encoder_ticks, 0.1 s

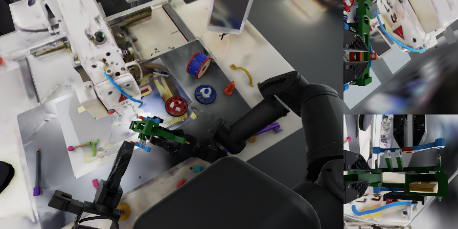R joints 117 -133 -51 -106 -9 -43 -68, 343 -16 160, 68 68 27, 65 -73 20, 16. L joints 41 20 8 -144 80 33 -22, 306 63 239, 64 -74 19, -48 -19 86, 19. Camera 137 14 757, 35 -19 -92, -47 -88 0
3377,530,1469,837,1949,1563,1273,16,2517,2270,2144,408,2959,2427,1793,19

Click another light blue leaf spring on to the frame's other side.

3377,530,1469,837,1949,1563,1273,0,2504,2275,2143,412,2963,2432,1799,0
